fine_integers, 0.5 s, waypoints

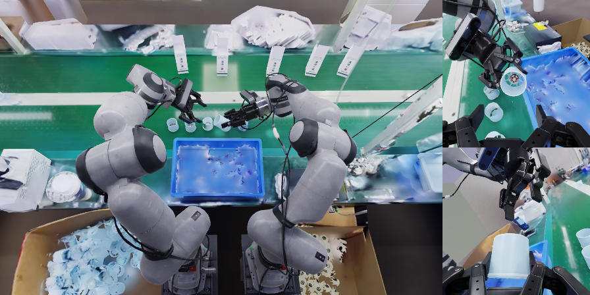R 544 19 210, -37 92 -7, 80 28 -52, 56. L 566 103 254, -11 -75 -65, -95 27 -15, 80. Camera -107 46 1220, 46 -2 -89, -2 -100 1
54435,1911,21021,-12716,-10753,-4849,5588,56619,10329,25381,13975,-19842,8147,7965

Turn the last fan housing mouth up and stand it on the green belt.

55921,2738,22420,-12107,-10156,-4111,1578,56553,9840,27756,13562,-19434,9241,7991
